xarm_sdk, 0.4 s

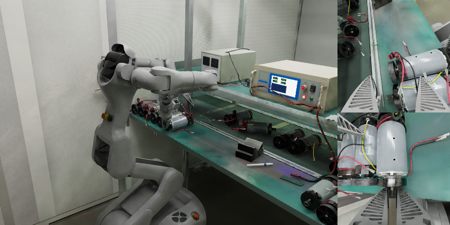R 259 177 45, 27 40 -87, -7 -90 -44, 21. L 465 204 118, 5 -47 -88, -93 29 -20, 119. Base. Camera -916 -1247 815, 61 72 -34, 76 -65 0
right.set_servo_cartesian([259.3, 176.9, 45.4, -153.4, -12.6, -10.6])
right.set_gripper_position(148)
left.set_servo_cartesian([464.7, 204.1, 118.0, -167.0, -25.1, -112.9])
left.set_gripper_position(843)
base.move(0.0, 0.0, 0.0)

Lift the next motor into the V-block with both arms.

right.set_servo_cartesian([257.3, 176.8, 44.2, -153.6, -12.7, -10.2])
right.set_gripper_position(71)
left.set_servo_cartesian([465.0, 204.2, 118.2, -167.0, -25.1, -112.8])
left.set_gripper_position(848)
base.move(0.1, 0.0, 0.0)
